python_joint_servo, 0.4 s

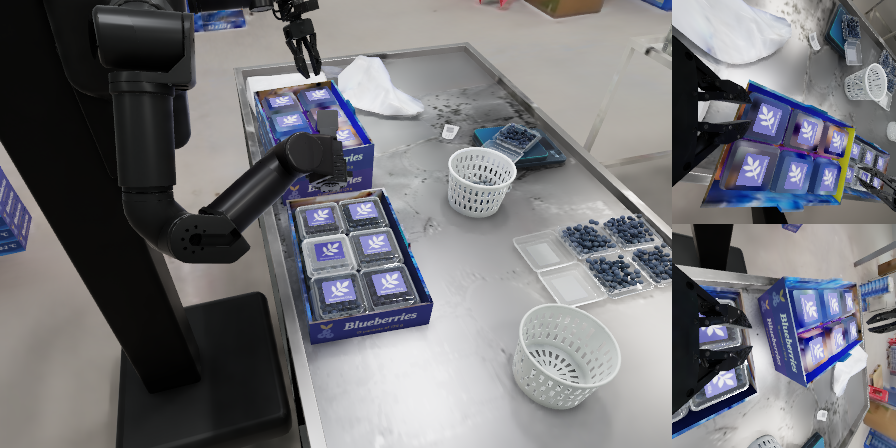R joints 5 -33 23 -126 17 42 63, 324 -67 140, 14 63 -77, 98 -22 0, 32. L joints 6 58 10 -96 -1 18 -79, 391 427 196, 18 -44 -88, -94 -35 -1, 30. Camera 108 -979 894, 18 70 -69, 97 -25 0
right.servo_j([0.084, -0.573, 0.401, -2.201, 0.302, 0.738, 1.091])
right.gripper.move(0.032)
left.servo_j([0.110, 1.020, 0.181, -1.681, -0.012, 0.312, -1.382])
left.gripper.move(0.030)

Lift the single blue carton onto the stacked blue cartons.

right.servo_j([0.358, -0.533, 0.072, -2.301, 0.212, 0.759, 0.971])
right.gripper.move(0.020)
left.servo_j([0.203, 0.853, 0.190, -2.217, -0.015, 0.942, -1.167])
left.gripper.move(0.020)
